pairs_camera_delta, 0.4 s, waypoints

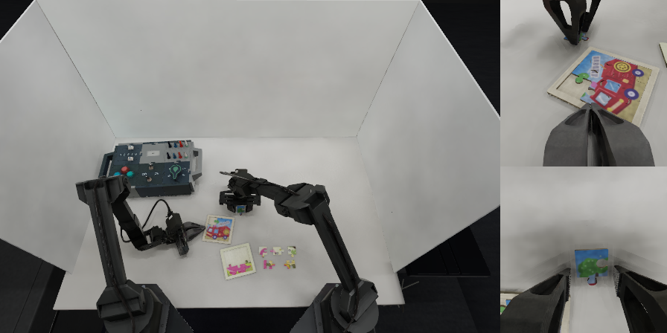R -36 170 1099, 0 59 81, 100 2 -1, 38. L -178 230 1055, 84 -10 53, 41 76 -51, 0. Camera 1018, 2 -56 -83

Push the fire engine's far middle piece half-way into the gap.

R: position x=-53 y=+13 z=-30 rotation rx=+1.0 ry=+1.2 rz=+3.3 grip=+1 | L: position x=+0 y=+10 z=+7 rotation rx=-1.6 ry=-1.5 rz=+1.0
